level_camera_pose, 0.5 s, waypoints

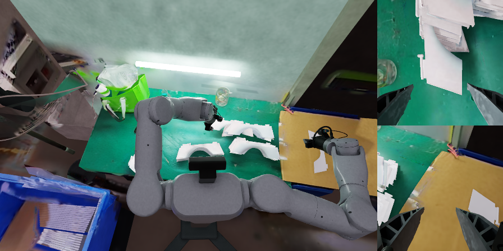R 612 1064 469, -11 80 58, 97 -3 23, 45. L 122 1109 603, 32 91 25, -23 33 -91, 78. Camera 1198, -1 89 46, 100 2 0
R653766367489580558597497523045 L531777401532591525477533409078

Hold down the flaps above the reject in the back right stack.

R615764381472590535578499563046
